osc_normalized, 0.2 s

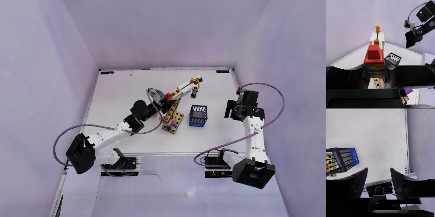R 230 -368 169, 54 -15 -83, -25 -97 1, 74. L 275 -8 290, 60 -79 11, -80 -60 -1, 31. Camera -178 27 953, 51 1 -86, 0 -100 -2

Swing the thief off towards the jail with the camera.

[-0.002, 0.001, -0.001, 0.000, 0.000, 0.000, -0.82, 0.005, 0.010, 0.005, -0.016, 0.009, -0.106, 1.00]
